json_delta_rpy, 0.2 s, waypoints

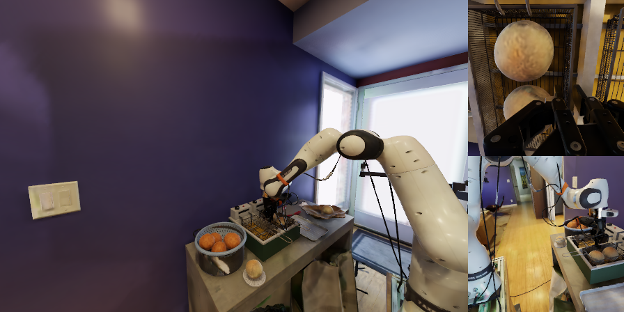R 621 -84 123, -1 -15 -99, 16 98 -15, 20. Camera 135 714 637, 70 -70 -12, -71 -71 -1

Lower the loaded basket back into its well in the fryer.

{"arm": {"position": {"x": -3.6, "y": 2.3, "z": -2.0}, "rotation": {"roll": 0.5, "pitch": 0.4, "yaw": 0.0}, "grip": 0.23}}
